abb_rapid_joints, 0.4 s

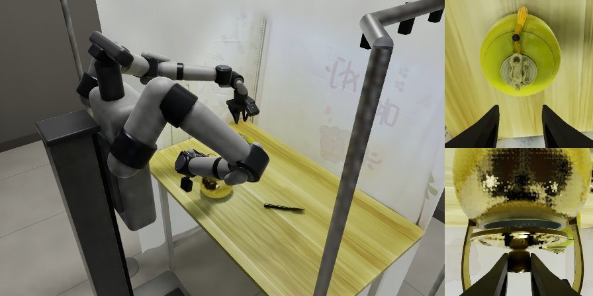R joints -50 32 -108 -119 -111 21 -76, 318 42 124, 76 11 -64, -13 99 1, 18. L joints -53 33 -50 -80 -25 23 -82, 553 178 183, 2 0 -100, -99 13 -2, 36. Camera -281 -845 945, 48 67 -56, 81 -59 0
T_ROB_R: MoveAbsJ [-49.9,32.0,-107.7,-119.0,-110.6,21.1,-76.4], vmax, fine, tool0;
T_ROB_R: g_MoveTo 18.0;
T_ROB_L: MoveAbsJ [-53.2,32.9,-49.9,-79.9,-24.9,23.4,-81.6], vmax, fine, tool0;
T_ROB_L: g_MoveTo 36.5;

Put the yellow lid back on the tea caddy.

T_ROB_R: MoveAbsJ [-49.9,31.6,-107.4,-118.6,-109.8,20.6,-76.0], vmax, fine, tool0;
T_ROB_R: g_MoveTo 0.0;
T_ROB_L: g_MoveTo 38.1;
